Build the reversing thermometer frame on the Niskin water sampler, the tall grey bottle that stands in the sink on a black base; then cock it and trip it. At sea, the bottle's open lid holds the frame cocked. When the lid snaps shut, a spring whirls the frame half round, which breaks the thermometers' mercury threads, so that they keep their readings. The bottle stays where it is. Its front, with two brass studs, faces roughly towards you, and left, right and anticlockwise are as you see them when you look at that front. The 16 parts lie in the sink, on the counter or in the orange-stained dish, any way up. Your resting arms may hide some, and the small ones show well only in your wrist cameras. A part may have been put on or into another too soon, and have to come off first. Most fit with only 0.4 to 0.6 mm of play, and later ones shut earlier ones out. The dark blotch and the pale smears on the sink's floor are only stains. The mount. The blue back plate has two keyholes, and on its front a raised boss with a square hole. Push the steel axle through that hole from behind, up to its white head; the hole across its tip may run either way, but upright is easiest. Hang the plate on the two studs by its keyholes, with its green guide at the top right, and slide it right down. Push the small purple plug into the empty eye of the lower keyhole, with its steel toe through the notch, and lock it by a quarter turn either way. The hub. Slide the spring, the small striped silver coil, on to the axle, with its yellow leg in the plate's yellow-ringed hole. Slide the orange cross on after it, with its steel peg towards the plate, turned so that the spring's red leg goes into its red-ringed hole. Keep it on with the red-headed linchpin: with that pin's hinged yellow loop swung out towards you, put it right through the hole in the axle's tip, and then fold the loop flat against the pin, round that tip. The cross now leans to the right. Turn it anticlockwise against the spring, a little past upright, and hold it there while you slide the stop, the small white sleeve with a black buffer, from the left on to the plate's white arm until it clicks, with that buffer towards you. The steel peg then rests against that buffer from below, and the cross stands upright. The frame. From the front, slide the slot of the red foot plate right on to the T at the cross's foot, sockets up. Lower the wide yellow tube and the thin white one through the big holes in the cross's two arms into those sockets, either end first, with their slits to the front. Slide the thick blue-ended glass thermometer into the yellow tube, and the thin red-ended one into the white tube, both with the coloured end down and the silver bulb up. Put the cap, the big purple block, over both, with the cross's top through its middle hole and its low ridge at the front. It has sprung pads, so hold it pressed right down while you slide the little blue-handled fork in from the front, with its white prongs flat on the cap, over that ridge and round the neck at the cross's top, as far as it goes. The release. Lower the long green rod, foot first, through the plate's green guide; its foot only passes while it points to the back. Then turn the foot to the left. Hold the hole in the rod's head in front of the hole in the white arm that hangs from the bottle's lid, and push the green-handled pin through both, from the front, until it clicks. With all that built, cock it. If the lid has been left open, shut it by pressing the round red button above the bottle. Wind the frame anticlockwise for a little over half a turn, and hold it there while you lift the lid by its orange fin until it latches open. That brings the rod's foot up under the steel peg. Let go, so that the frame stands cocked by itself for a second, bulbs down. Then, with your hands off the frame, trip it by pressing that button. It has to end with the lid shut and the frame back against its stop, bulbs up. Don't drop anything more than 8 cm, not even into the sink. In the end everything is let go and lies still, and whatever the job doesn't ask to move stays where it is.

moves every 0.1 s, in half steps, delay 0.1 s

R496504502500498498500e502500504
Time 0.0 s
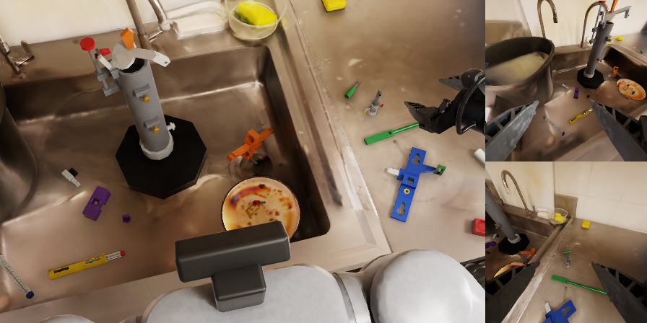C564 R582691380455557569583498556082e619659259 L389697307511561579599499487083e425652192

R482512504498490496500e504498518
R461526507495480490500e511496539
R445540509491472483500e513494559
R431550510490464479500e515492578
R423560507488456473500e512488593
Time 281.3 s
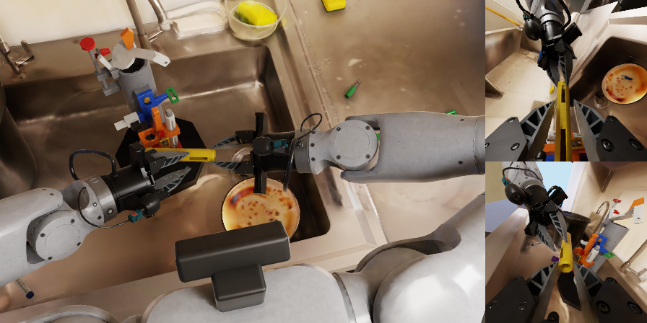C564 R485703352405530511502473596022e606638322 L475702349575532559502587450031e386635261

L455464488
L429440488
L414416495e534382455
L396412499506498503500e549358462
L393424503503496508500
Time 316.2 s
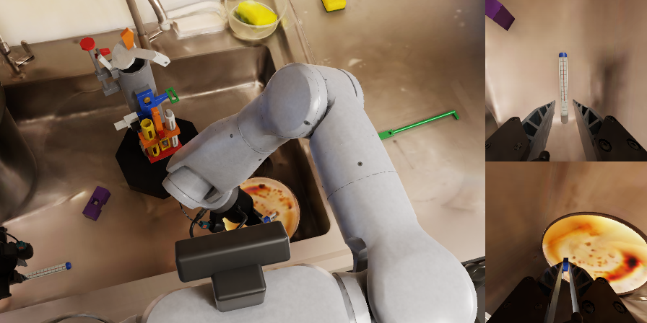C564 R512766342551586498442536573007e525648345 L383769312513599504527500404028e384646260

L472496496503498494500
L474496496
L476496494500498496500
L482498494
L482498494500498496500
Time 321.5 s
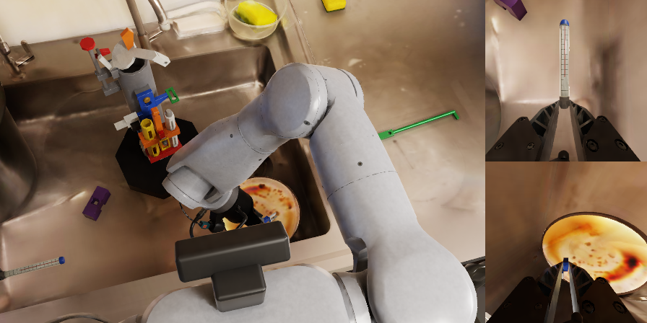C564 R512766342551586498442536573007e526647346 L372767310525597507529500404015e384648258

L500502496
L500502496
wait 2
R498494500502500504494 L500490498504504502490
R496490502503498508494 L500476498508508503490
R496486504503496510494 L504470502512510503490
R496486504503496510494 L503468506512510503490
R496486504503498508494e508474501 L507472509512508501490
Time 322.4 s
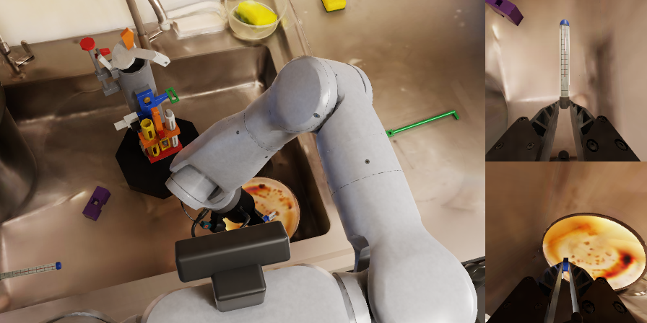C564 R511764342546589501438531572007e529645346 L372763308522597509520505402015e385651249

R496486504503498508494e504472498 L505470512514508501490
R495486506505496508494 L505468512514508501490
R498486504505496510494 L505468512516508503490
R496486504505496510494 L503468508514510503490
R496486504503498508494 L506472505512510501490
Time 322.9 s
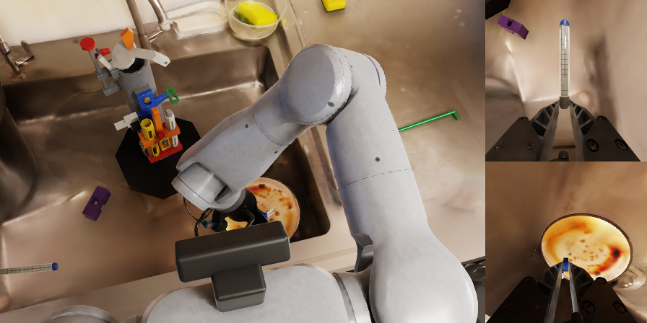C564 R510760343537593506433523571007e532639347 L372754310520596518510517402015e389663233

R494488503503498510494e506474497 L504472504512510503490
R495488506505496510494e506470497 L504472502512510503490
R499484506505496508494 L504470502512510503490
R498486504503496510494 L504470500510510505490
R496486504503498510494 L506474501510510505490
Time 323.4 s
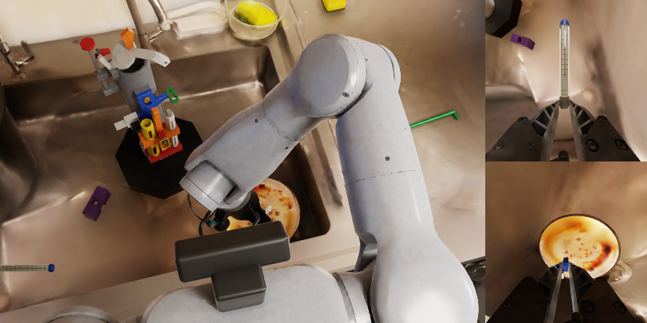C564 R509758343529595510429515569007e535634346 L372748310519595525501525403015e393667226

R496486504505498508494e508476495 L508474503510510503490
R494486503505496508494e505474494 L510472503510510503490
R498486504505494508494 L510472505512512505490
R498488504503496510494 L510472503512512505490
R498488504503498510494 L508474503510510505490
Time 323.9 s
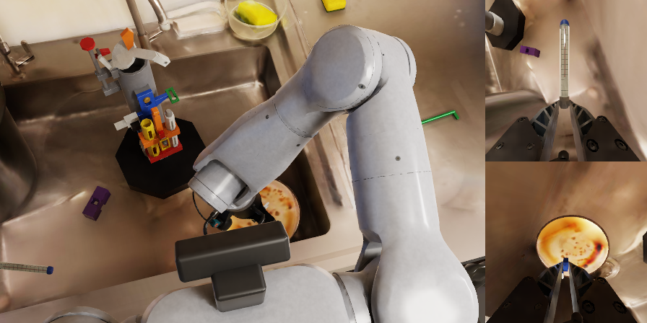C564 R508755344521597514426506567007e539630346 L375741311519593532490534406015e396670222

R496486504503498510494e508478495 L512476505510510505490
R494486503505496510494e507476493 L516476505510510503490
R497486506505496508494 L518476506510510503490
R498486504503498508494 L516476505512510505490
R497488506503498508494 L516478503510510505490
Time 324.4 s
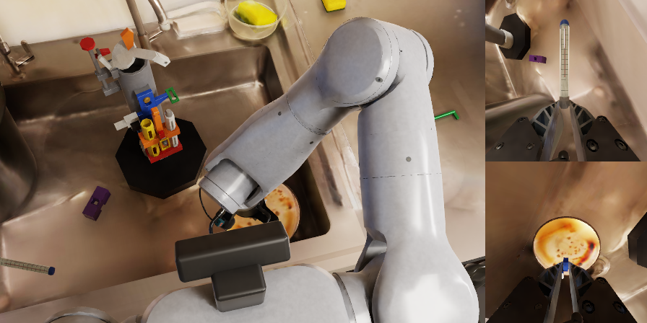C564 R506751345511598518424497565007e543625345 L378734313518590539479542412015e400672217

R496488504505496510494 L520480506510510505490
R496488504505496510494 L521482508512512505490
R498486502503498508494e511480493 L523482508512512503490
R498486504503498510494e509478491 L523482508512510503490
R498486504505496508494 L521482508510510505490
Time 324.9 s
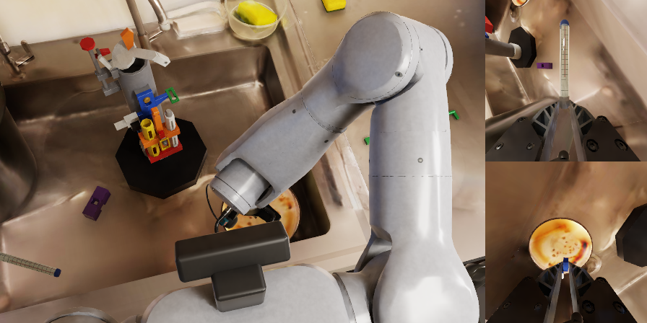C564 R505748345502598521423488562007e548622344 L384730314519587545469549418015e403674214

R500488504505496508494 L521484508510510505490e509498489
R498488504505496510494 L523484510512512505490e509498487
R498488504503498510494 L528488506510512505490
R496486504503498510494 L527488508510510503490
R496488504503498508494 L525488508510510503490
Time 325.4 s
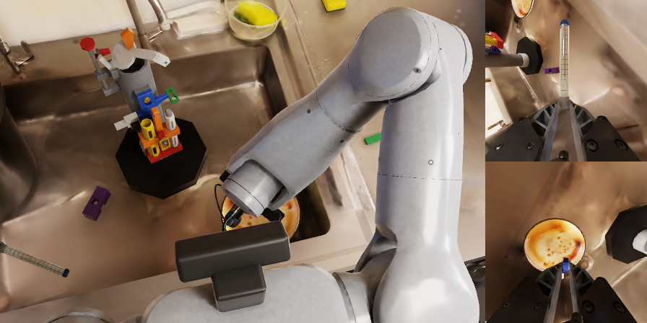C564 R504746346494597525422480559007e552620343 L389727316520584550460554426015e406675212

R498488502503496508494 L523488508512510505490
R498488504505496510494 L527488510512512505490
R498486504505498510494 L529488511512512503490e507494489
R498486504503498510494 L529488511512512503490e505488488
R496488504503496508494 L526494504508510505490
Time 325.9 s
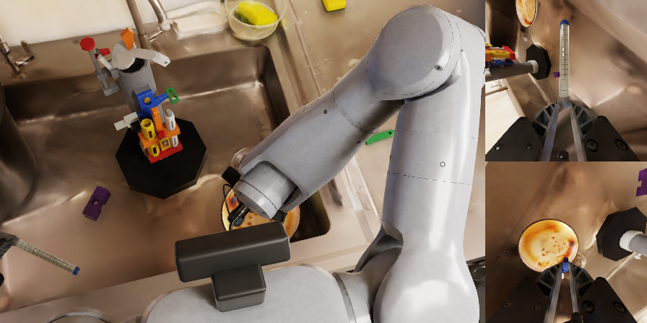C564 R503743346484595528422471556007e557618342 L396724319523580556451559436015e409677209

R498488504503498508494 L526492506508510505490
R496488502503498510494 L529490509510512503490
R498488504505496510494 L529488511512512503490e507494491
R498488504505496510494 L529488511512510503490e503486488
R498488502503498508494 L526492506508510505490
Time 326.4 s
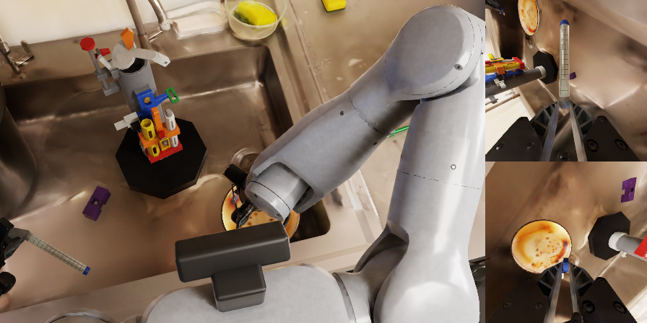C564 R502740347476592530423462552007e562617341 L402722321525575561443562447015e411677208

R496488504503498508494 L523488508510510505490
R496486504503496510494 L525488510512512503490
R498486504503496510494 L527486512512512503490e497480494
R498486504505498510494 L527486512510510505490e491466491
R496488504505498510494 L526492506505510506490
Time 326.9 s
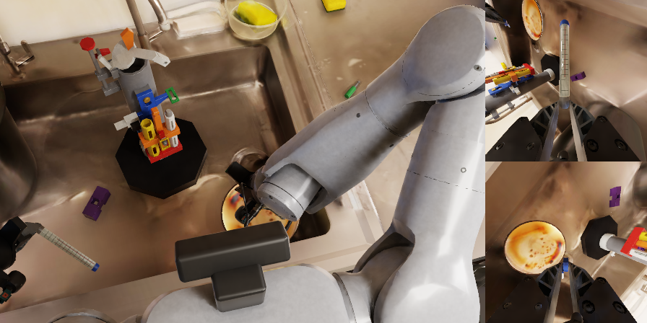C564 R500736348466588533426453548007e567616339 L409719324528571565435564459015e412675206

R498490502503498508494 L525488510510512505490
R498488504503498508494 L525486512512512503490e494480497
R496486504505496510494 L525484512512510503490e488468495
R496488504505496510494 L525488508508512505490
R498490502503498508494 L523488510508512505490
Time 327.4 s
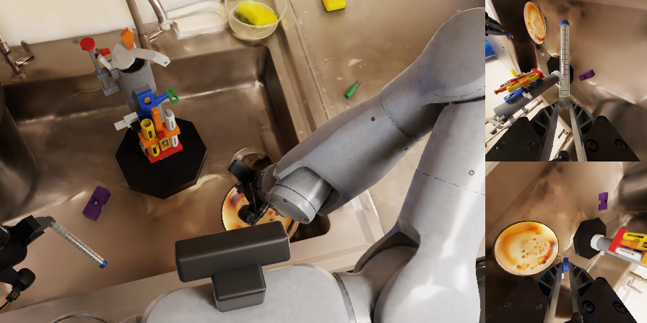C564 R499734348458584535428446544007e571616338 L414715326532566568430565470015e410671205

R498488502503498510494 L523486512510512505490
R496486502503498510494 L525482514512512503490e484468503
R498488504503498510494 L525480514512512503490e478456502
R496486504503496510494 L523488510507512507490
R498488504503498508494 L521488512508510505490
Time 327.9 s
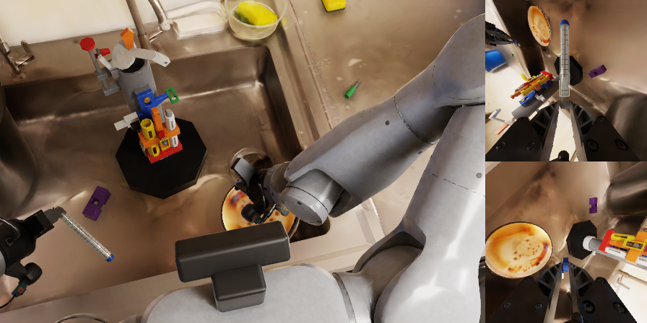C564 R498731349450579535432439541007e575616336 L419711329537561570425564484015e408667206

R496488504505498508494 L521484514510512503490
R496488502505496510494 L521480516512512505490e481476510
R498488502503496510494 L519480518512512505490e479470510
R498488504503498510494 L521486512508512505490
R497488506503498508494 L517484514508510505490
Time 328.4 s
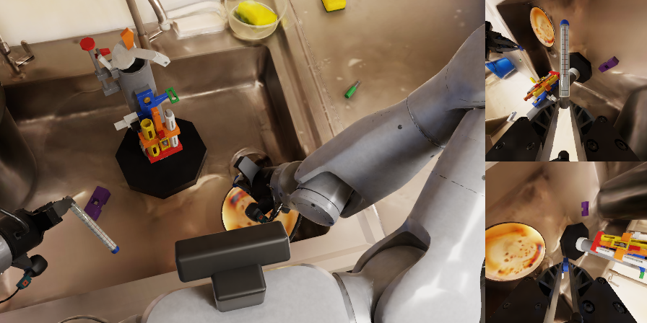C564 R497727349442573537437431536007e579616334 L424707333542556571421562498015e404664209

R498490504503498508494 L517480515510512505490
R496486504505498510494 L519478518512512505490
R496488502503496510494 L515478517512510505490
R496488502503496510494 L517478517512512505490e483484515
R497488506505498508494 L515480517512512503490e483484517
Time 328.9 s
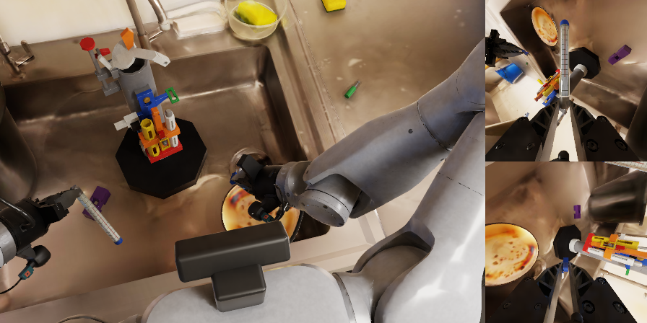C564 R496725350435567537441425531007e582617333 L428702337547551572419558511015e402663211

R497488506503498508494 L515484513510510505490
R498488504503498510494 L513482515510510505490
R497488506505498510494 L517478517510512505490
R497488506503498510494 L514480519512512505490
R498490504503498508494 L515480517512510505490
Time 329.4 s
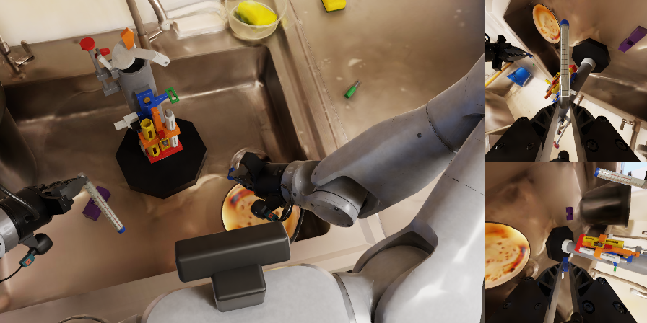C564 R495722350429560537447420527007e585618332 L432698341552547571419553524015e398662216

R497490506505498508494 L515482515510510505490
R497488506505496510494 L517478515510512503490
R498490504503496510494 L515478517512512503490
R497490506503498510494 L514480519512512505490
R498490504503498508494 L513482515510510505490
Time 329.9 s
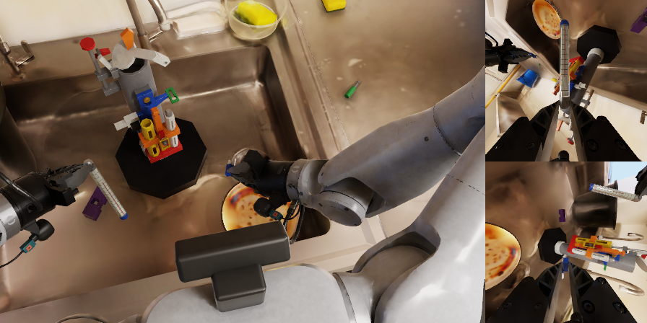C564 R493718351422551537454414522007e587620332 L436692345558542570420547537015e394660221

R500490504503498508494 L515480515510510505490
R498488504503498510494 L515478517510512505490
R497490506503498510494 L517478517512512505490
R498490504503496510494 L515478517512512505490
R498490504503496508494 L515482515510510505490
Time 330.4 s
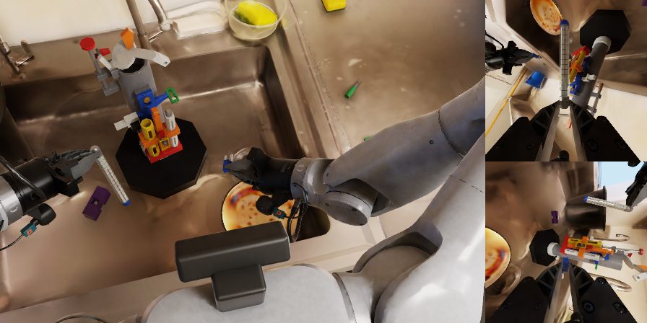C564 R492715352417543535461410518007e589622331 L440688348563539568423541548015e391659226

R497490506503498508494 L513482517510510505490
R496490504505498510494 L515480515512512505490
R498490504505498510494 L515478517512512505490
R498490504503498508494 L517478517510512505490
R498490504503498508494 L515482515510510505490
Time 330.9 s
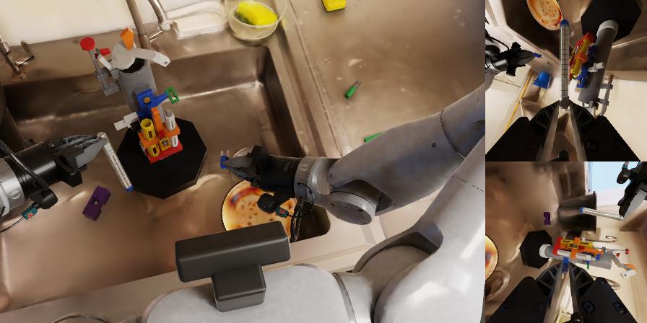C564 R491712352413535535468406514007e590624331 L443683352568536564426533559015e388656232

R498490504503496510494 L515480515512510505490
R498490504503496510494 L515480517512512503490
R497490506503498508494 L515480517512512505490
R496488504503498510494 L515482517510512505490
R496488504505496510494 L515480515510512505490
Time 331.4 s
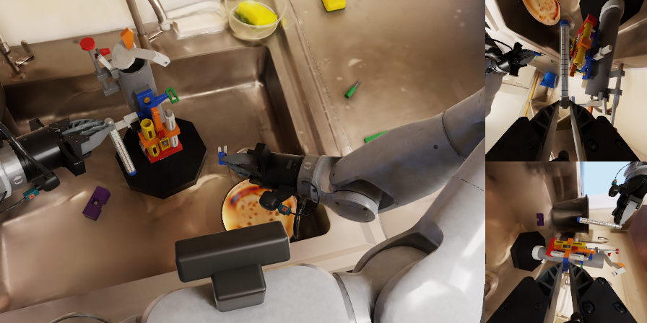C564 R490709353409525533477403510007e591626332 L447678357573532560432524570015e386653240

R496490504505496508494 L513480515510510505490
R496490504503498508494 L515478517512510505490
R496488504503498510494 L517478517512512505490
R496488504503496510494 L515478515512512505490
R496490504503496508494 L513480515510510505490
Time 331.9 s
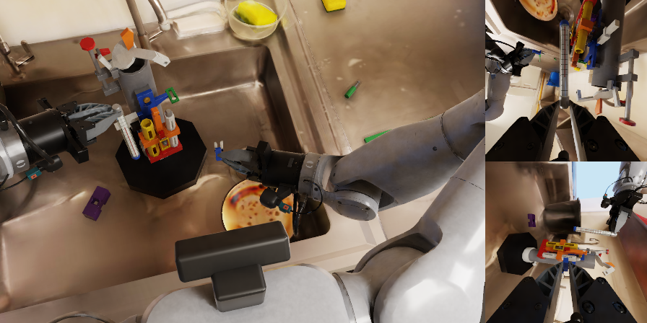C564 R489707353406518531484402506007e592629332 L451674360577530556438516577015e384650246

R498494504503498506494 L507488511506506503490
R498494502501498506494 L509488509506506503490
R498494502501498506494 L509486509508508503490
R498492504503498506494 L511484511508508503490
R498492504503498506494 L509486511508506505490
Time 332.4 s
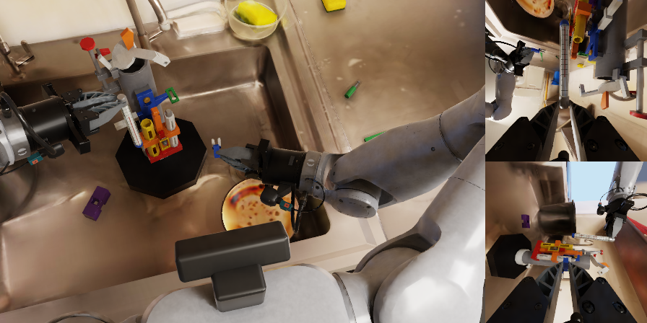C564 R488705354405511529489401503007e592631333 L453671363580529553443510582015e384647252

R498492502503498506494 L509486509508506505490
R498494502 L507486509506506503490
R498496502502500504494 L507488509506506503490
R498494502 L507490507506506503490
R498496502502498504494 L505490506504504500490
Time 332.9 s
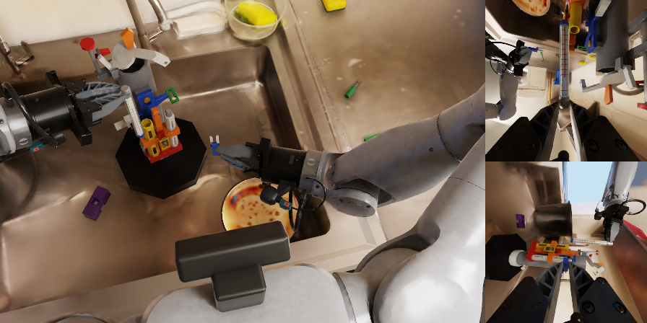C564 R488704354404508528492400502007e592632334 L455668365582528550447505584015e384646255

R498494502 L503490506504504500490
R498496502502498504494 L506494505504504502490
R498494502 L506500505504504502490
R498494502502498504494 L506500505506504503490
R498492502503498506494 L505502506
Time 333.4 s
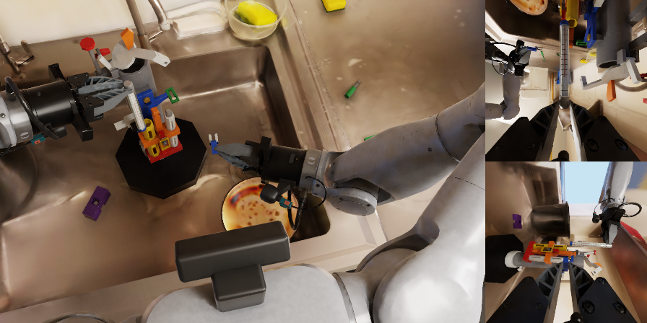C564 R488702355404504527496400500007e592633334 L456667366583527549449501586015e384645258

R498494502503498506494 L505502506504504500490
R498496502 L505502506504504500490
R496494502502498504494 L506506505502504502490
R496492502501498506494 L506504505504504502490
R498494500501498506494 L505502506504504502490
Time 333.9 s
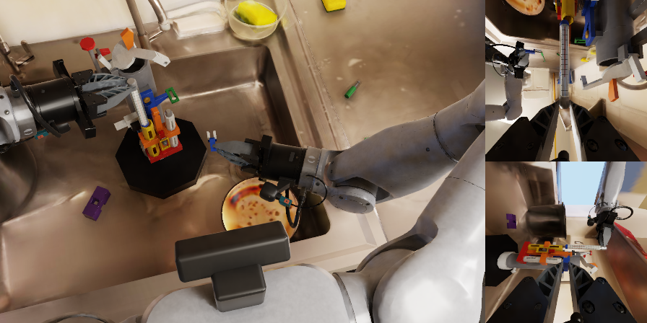C564 R487700355403499525501400498007e591634335 L457668368584527547452498588015e384644261

R498496500502498504494 L506504505502504502490
R498496502 L504502502
hold
hold
hold
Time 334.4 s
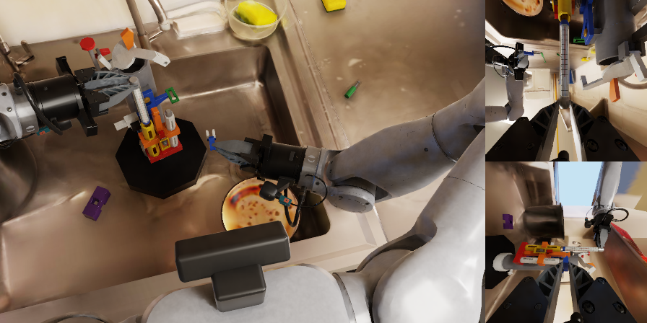C564 R487700355403497525502400498007e591635335 L458668368585527546453497588015e384643262

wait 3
L500502502
L500504504498500502490
L500506504
L500508502
L500508500
L500508500
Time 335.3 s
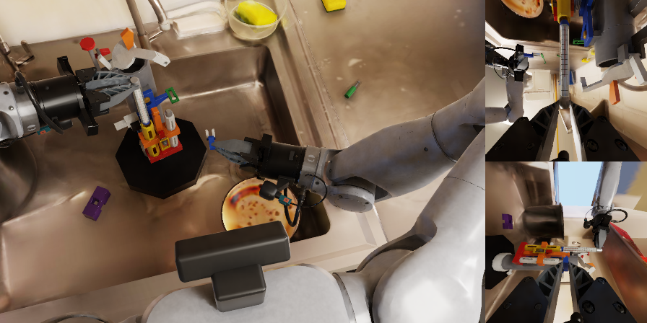C564 R487700355403497525502400498007e591635335 L457670369585528545453497588015e384643263

L500506500
L498506500
L498506502
L498506502
L500508502
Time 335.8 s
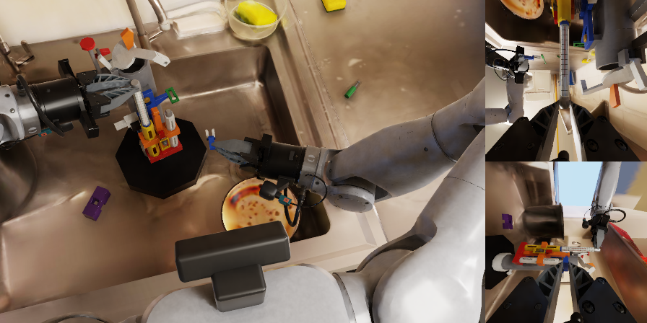C564 R487700355403497525502400498007e591635335 L457671369585528545454497589015e384643263

L500508500
L500506500
L500506502
L498508502
L498508500
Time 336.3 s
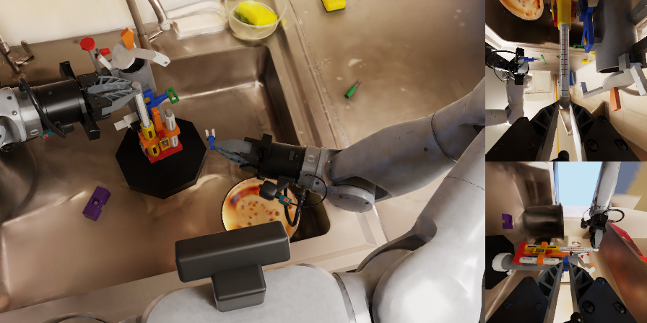C564 R487700355403497525502400498007e591635335 L457673369585528545454497589015e384643263

L500508500
L500508502
L500506500
L500506500
L498506502
